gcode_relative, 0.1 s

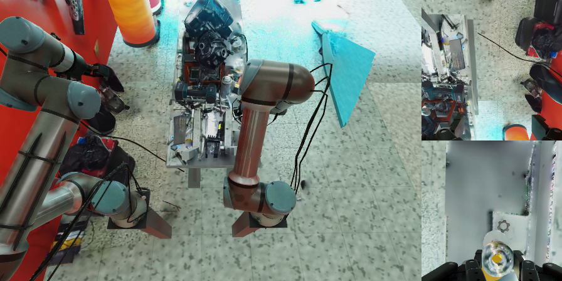R 581 -263 66, 0 0 -100, 0 100 0, 44. L 376 364 616, 46 0 -89, -1 100 -1, 87. Camera -189 -34 1203, 47 -2 -88, -1 -100 2

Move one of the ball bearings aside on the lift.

T1 G91 G1 X-2.2 Y-1.8 Z-1.6 A0.0 B0.0 C0.0 S3.6
